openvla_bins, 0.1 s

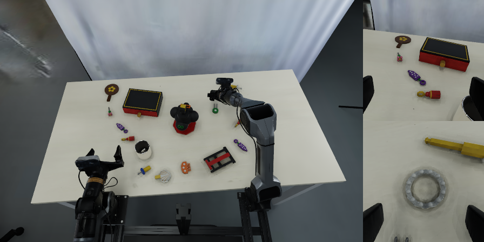R 220 -136 1120, 7 -12 99, 100 8 -6, 85. L -299 116 810, -5 -70 72, 99 -13 -5, 100. Camera 934, -1 -53 -85

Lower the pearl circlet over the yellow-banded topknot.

128 128 128 128 128 128 216 128 128 128 128 128 128 255
